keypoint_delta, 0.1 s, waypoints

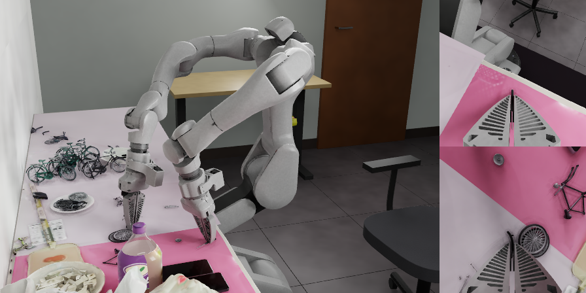R -278 799 1469, -12 98 -18, -55 -21 -81, 5. L -29 797 1382, 21 96 20, 68 0 -73, 4. Base. Camera 816, 0 34 94, 100 0 0

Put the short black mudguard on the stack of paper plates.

R501500500497499494503502503 L499501500506499493493499506 B500500499
